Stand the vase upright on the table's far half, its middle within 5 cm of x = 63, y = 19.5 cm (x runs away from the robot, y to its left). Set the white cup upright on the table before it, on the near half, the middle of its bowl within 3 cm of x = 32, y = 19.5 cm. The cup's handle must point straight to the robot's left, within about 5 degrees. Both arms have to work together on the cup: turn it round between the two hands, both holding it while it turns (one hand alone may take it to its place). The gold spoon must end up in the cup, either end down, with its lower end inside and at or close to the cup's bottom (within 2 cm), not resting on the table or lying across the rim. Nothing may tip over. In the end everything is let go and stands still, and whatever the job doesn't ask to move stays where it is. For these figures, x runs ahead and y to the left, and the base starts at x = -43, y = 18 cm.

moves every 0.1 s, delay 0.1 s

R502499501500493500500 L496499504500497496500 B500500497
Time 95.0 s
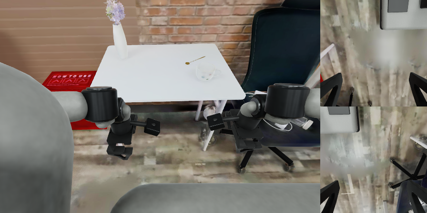C546 R562616320500600501501499600089e616527266 L473616315502600495499495400089e415527265

R507499502500486500500 L492498509501493492500
R511498503500478499492 L484498516502488488500
R516497506501474498492 L480502515501485485500
R516496505501472499490e499478486 L475501518503482483500e497482480
R517496504501471499494e498480488 L476501518503481482500e499483482
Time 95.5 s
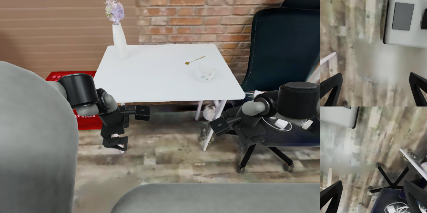C546 R562615322497600502460496591079e617523262 L469614322527596500516496401089e413523259

R518494508503471499491 L474496522506481483500
R515492511503471499494 L476491528509482484500
R515494509502471500492 L474495524508482484500
R515495509502470500495 L475501519507482483500
R515496508502471500491 L475499520509482484500
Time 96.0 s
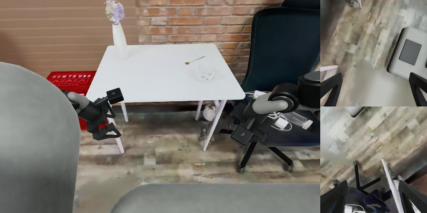C546 R566613324494600504421493561066e616519260 L461610333551583520541497409089e413519253

R513496507501471500494 L475499521510482485500
R511497507500470501491 L475499521511482485500
R510497507500470501494 L475500519512482486500
R510498506500470501491 L475501519513482487500
R508498506499469502495 L475502518512482487500
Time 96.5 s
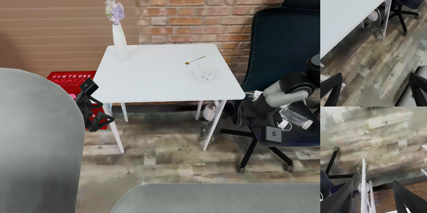C546 R572610328491600502401490511051e616521264 L451606346561559553565500424089e412521252

R509499506499470502491 L476503517513482487500
R508499506499470501494 L479502518514482488500
R508500503498470501491 L480504516514483489500
R507500503498471501495 L480504516514484490500
R504502499497476501494 L483504512511487493500
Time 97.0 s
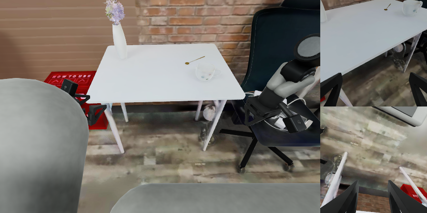C546 R578606333490599496413489452035e615529272 L439603357549526583586501449089e411530256

R502506496496481501500e495493505 L487502510508490495500
R500508494497490501500e493474503 L491502505504494498500
R505495502500496500500e496475501 L496502500501497499500
R506483517505500499500 L498500499
R504494506 L497501498
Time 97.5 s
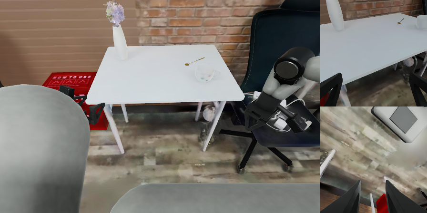C546 R578610332490599492422487439032e614533274 L436605360544517588590500456089e411538258

Re502503499 L497503498
Re503506498 L497503498
R501498503e503506498 L497502499
R501498502e503506498 L497500500
R502501498
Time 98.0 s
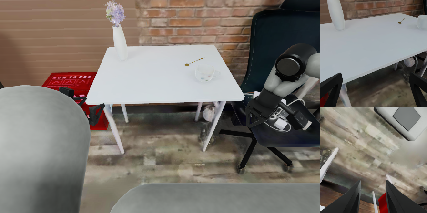C546 R578609333489599493422487439032e614532274 L435606360543517589590500457089e411538258

R501503495
R502498502e502504498
R500495506e503505498
hold
R502505493
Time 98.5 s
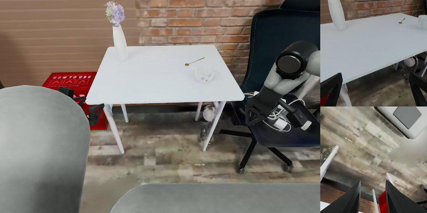C546 R577610332489599492422486439032e614532274 L435606359543517589590500457089e411539258

R502500499
R501496504e502503499
R500496505e503505499
R500498501e503507498
R499501497
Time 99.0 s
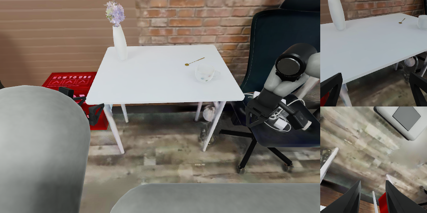C546 R577609333489599493422487439032e614532274 L435606359543517589590500457089e411539258

R500503496
R501498502e502503499
R500495505e502503498
hold
R500503495
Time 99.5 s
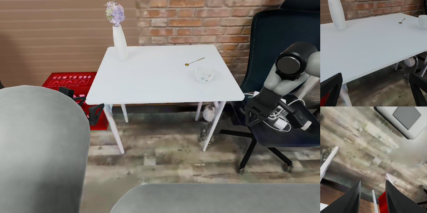C546 R577610332489599492422487439032e614532274 L435606359543517589590500457089e411539258

R501501498
R501498502e502503499
R501496505 B505500500
R500498502 B510501500
R500498501 B515501500
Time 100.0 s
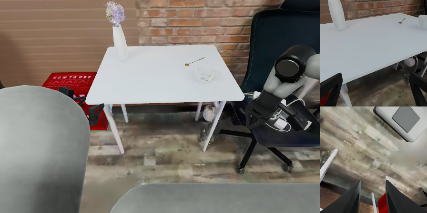C546 R578610332490599492422487439032e614532275 L435606360543517589590500457089e411539259

B518501500
Re501503500 B519502500
Re501503500 B520502500
Re501503500 B520502500
Re501504500 B520502500
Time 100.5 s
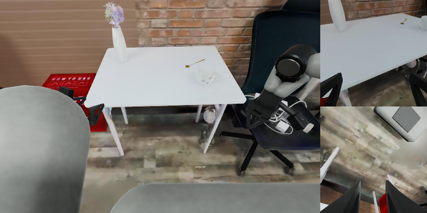C546 R579610334490599492421487440032e613530276 L436606364544517588590500456089e410538263

Re501504500 B519502500
Re502504499 B519502500
Re502504500 B519503500
Re502504499 B519503500
Re502504499 B519503500
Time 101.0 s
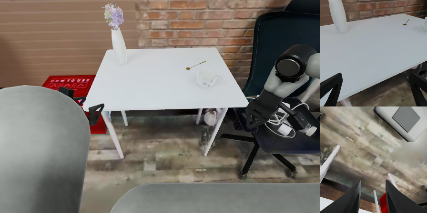C546 R578611337490599492422487439032e613531279 L435607364542517589590500457089e410539263

Re502504499 B519502500
Re502504499 B519502500
Re502504499 B519502500
Re502504499 B519502500
Re502504499 B520503500
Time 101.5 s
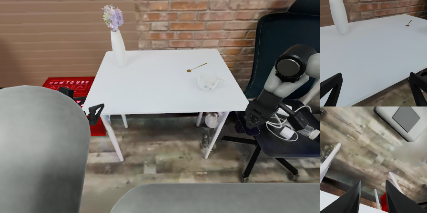C546 R578611335490599492422487439032e614531277 L436607362542517589590500457089e411539261

Re502504499 B520503500
Re502504499 B520503500
Re502504499 B519502500
Re502504499 B519502500
Re502504499 B519502500
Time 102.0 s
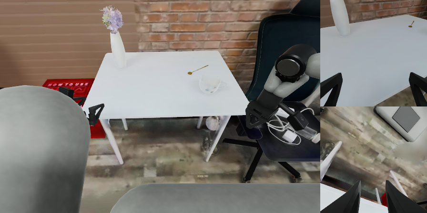C546 R579610333490599492422487439032e614530276 L436606362543517589590500456089e411538261

Re502504499 B519502500
Re502504499 B519503500
Re502504499 B519503500
Re502504499 B519503500
Re502504499 B519502500
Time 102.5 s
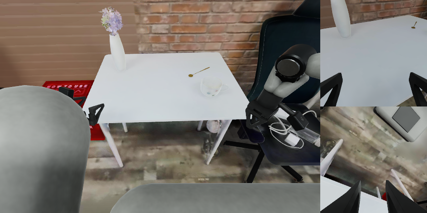C546 R578611335490599492422487439032e613531277 L435607363543517589590500457089e410539262

Re502504499 B520502500
Re502504499 B520502500
Re502504499 B520502500
Re502504499 B519503500
Re502504499 B519503500
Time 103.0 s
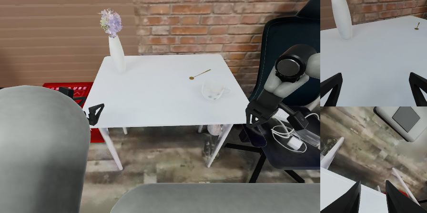C546 R579612336490599491422487438032e615532279 L436608362542517589591500458089e412540261

Re502504499 B519503500
Re502504499 B519502500
Re502504499 B519502500
Re502504499 B519502500
Re502504499 B519502500
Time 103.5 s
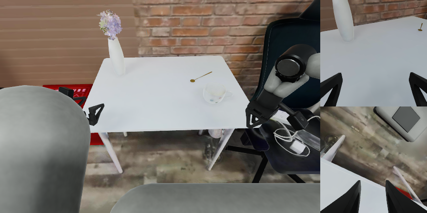C546 R578611334490599492421487440032e613531277 L435607364544517588590500456089e410539263

Re502504499 B519503500
Re502504499 B519503500
Re502504499 B520503500
Re502504499 B520502500
Re502504499 B520502500
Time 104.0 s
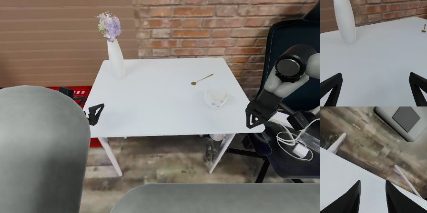C546 R581611333490599492421487439032e616531276 L438607362543517589590500456089e413539260

Re502504499 B519502500
Re502504499 B519502500
Re502504499 B519503500
Re502504499 B519503500
Re502504499 B519503500
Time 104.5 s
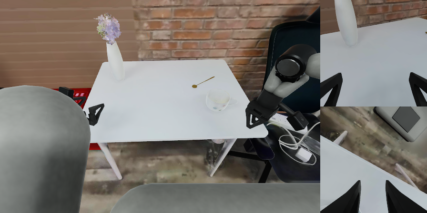C546 R576608334490599492422487439032e612528277 L434604362543517589590500457089e409536261

Re502504499 B519502500
Re502504499 B519502500
Re502504499 B519502500
Re502504499 B520502500
Re502504499 B520503500
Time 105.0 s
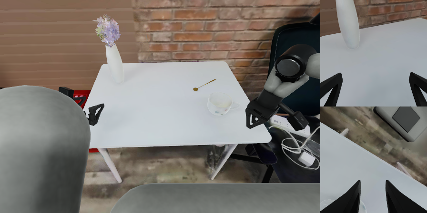C546 R580610334490599491422487439032e616530277 L438606361542517589590500457089e414538259

Re502504499 B520503500
Re502504499 B519503500
Re502504499 B519502500
Re502504499 B519502500
Re502504499 B519502500
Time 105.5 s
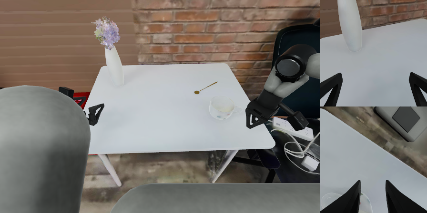C546 R580610334490599491422487438032e616530277 L437606360542517589591500458089e413539259

Re502504499 B519502500
Re502504499 B519502500
Re502504499 B519503500
Re502504499 B519503500
Re502504499 B519503500
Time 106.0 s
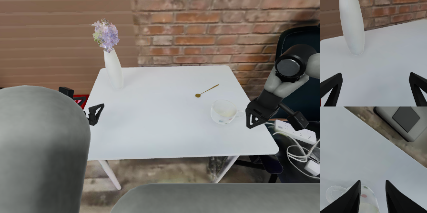C546 R578610335490599492422487439032e614530278 L436606363543517589590500457089e411538261

Re502504499 B520502500
Re502504499 B520502500
Re502504499 B520502500
Re502504499 B519502500
Re502504499 B519503500
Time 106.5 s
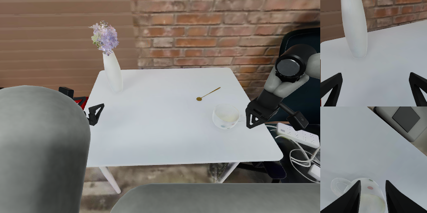C546 R578610336490599492422487439032e613530278 L435606364543517589590500457089e410538262

Re502504499 B519503500
Re502504499 B519503500
Re502504499 B519502500
Re502504499 B519502500
Re502504499 B519502500
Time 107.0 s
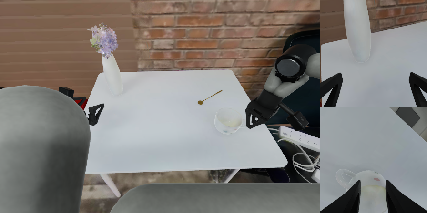C546 R579612332490599492421487440032e613532274 L436608361543517588590500456089e411540260

Re502504499 B519502500
Re502504499 B520503500
Re502504499 B520503500
Re502504499 B520503500
Re502504499 B519502500
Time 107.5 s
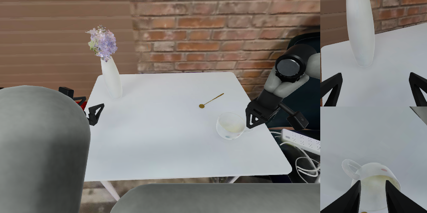C547 R582611331490599492422487439032e617531274 L439607359542517589590500457089e415539258

Re502504499 B519502500
Re502504499 B519502500
Re502504499 B519502500
Re502504499 B519503500
Re502504499 B519503500
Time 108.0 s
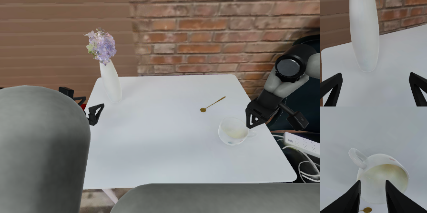C546 R578612334490599492421487440032e613532277 L436608363543517589590500456089e411540262

Re502504499 B519503500
Re502504499 B519502500
Re502504499 B519502500
Re502504499 B519502500
Re502504499 B515502500
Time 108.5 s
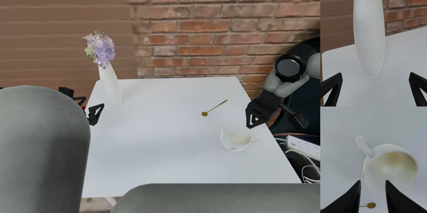C546 R576609340490599492422487439032e611529282 L433606368542517589590500457089e409538266

Re502504499 B510502500
Re502504499 B505502500
Re502504499
Re502504499
Re502504499
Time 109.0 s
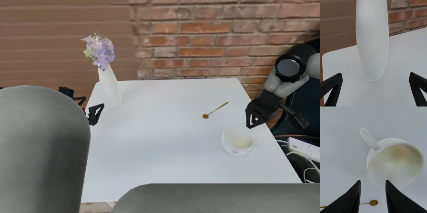C546 R577617335490599492422487439032e612537278 L434613363543517589590500457089e410547262

R501503502 L503501509
R501507504 L506502518
R501513505 L513504534
R500516506e491493508 L518507543
R499518503e491494508 L523504549
R498515503 L526502548
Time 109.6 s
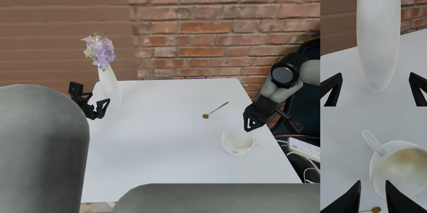C546 R578626335490599490421486440032e610537280 L438617378542518589591500458089e412555268

R496509505 L522501538
R497509501 L518499529
R499507499 L510498516
R499503500e498496501 L505495507
Re498495501 L502494502
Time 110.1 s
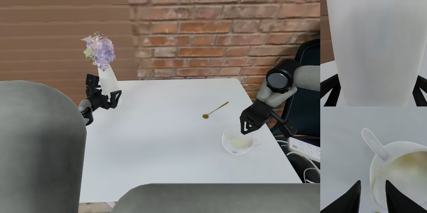C546 R578622331489599491421486440032e609531277 L447613386543517589590499457089e418557272

L501494502
R499497503 L501495502
R499498502 L501495502
L501496502
L501497501
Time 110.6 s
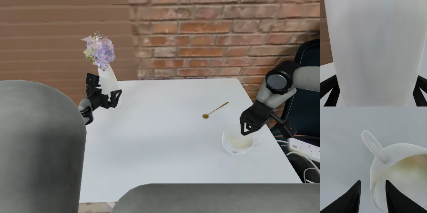C546 R578622331490599491421486440032e609530277 L447612387543516589590499456089e418557272

hold
hold
hold
hold
R501499500501499500468 L500500500499500500460
R501499500501499500468 L500500500499500500460
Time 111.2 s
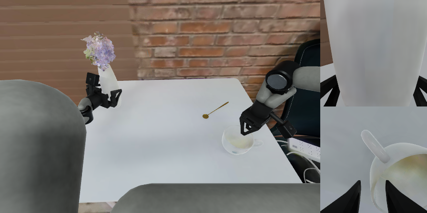C546 R578622332489599491422486440018e609530277 L447612387543517589590499456076e418556273

R501499500500500500482 L500499500500500500460
L500499500500500500478
L500499500500500500478
L500499500500500500478
R500494500 L501492500
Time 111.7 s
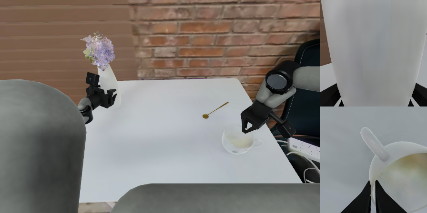C546 R577622332489599492422486439005e609530277 L447612387543517589590500456058e418556273

R499489500 L502487500
R492482498 L512478503501503500490
R486478495 L523474506502504499490
R472484492 L538476509503507499490
R463491491 L548483510503508499490
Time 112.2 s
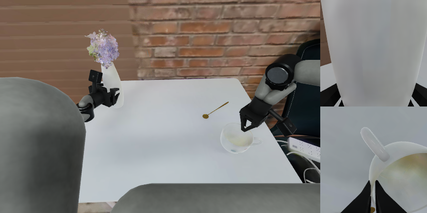C546 R573617330489599491422486439005e608528277 L452609386547520586588499452058e418554273

R457496489 L555491509502510499490
R453497488 L560491509502511498490
R452497487 L559489510502510499490
R452498487e483491515 L557488510502510499490
R451497490e481491516 L556489509502510499490
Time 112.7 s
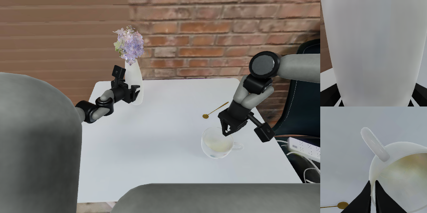C546 R551616323490599491421486440005e604526282 L480608389561520577578499438058e424558280

R451496491 L556490509502510499490
R452496492 L556491509502510499490
R453497490 L557490508502511499490
R460501489 L551490508502510498490
R465503492 L545489508502508498490
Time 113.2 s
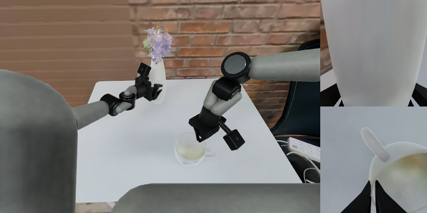C546 R528616318489599492422486439005e595525289 L505609391573520565567498425058e433563287

R478507495 L530494508503505499490
R487510497 L519498506503503499490
R495507499 L509496505
R498504498 L504494503
R498501499 L504493501
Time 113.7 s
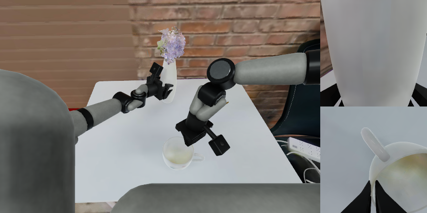C546 R522618316489599492422486439005e591526292 L512610393576520562563500423058e439566291

L503493501
L503493501
L504493501
L503495500
L504497499
L502498500
